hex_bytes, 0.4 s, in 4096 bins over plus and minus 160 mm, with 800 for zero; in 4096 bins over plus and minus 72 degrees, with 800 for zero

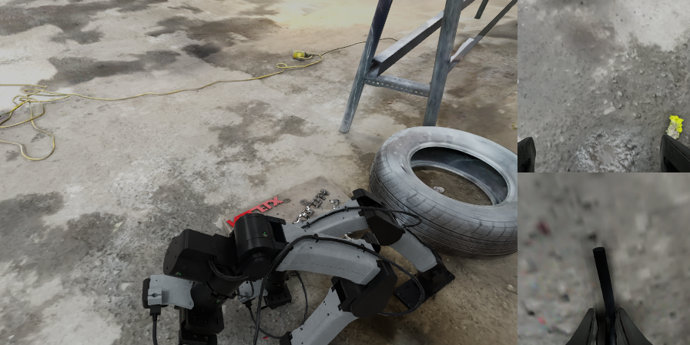R 39 910 539, -3 100 -1, -28 0 96, 14. L -139 606 315, -55 83 -11, -19 0 98, 79. Camera 916, 0 63 78, 100 0 0

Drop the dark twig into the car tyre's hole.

8037FB8008048077F5FFF8008008008008008002EA
